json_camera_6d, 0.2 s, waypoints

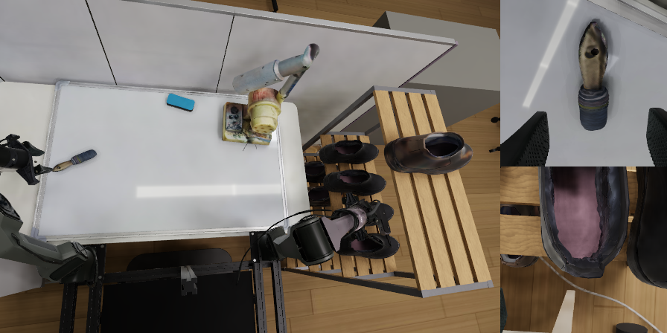R 376 189 998, 21 25 94, 15 95 -29, 93. L -658 -14 862, 9 9 99, -51 -85 12, 55. Camera 1057, 24 -29 -93
{"right": {"position": [0.376, 0.189, 0.998], "rotation": [0.966, -0.201, -0.165, 0.148, 0.947, -0.285], "gripper": 0.093}, "left": {"position": [-0.658, -0.014, 0.862], "rotation": [-0.855, 0.518, 0.032, -0.511, -0.851, 0.122], "gripper": 0.055}}

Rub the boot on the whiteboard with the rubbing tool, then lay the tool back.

{"right": {"position": [0.394, 0.181, 1.008], "rotation": [0.941, -0.210, -0.266, 0.140, 0.955, -0.260], "gripper": 0.094}, "left": {"position": [-0.657, -0.014, 0.862], "rotation": [-0.855, 0.517, 0.032, -0.510, -0.851, 0.123], "gripper": 0.055}}
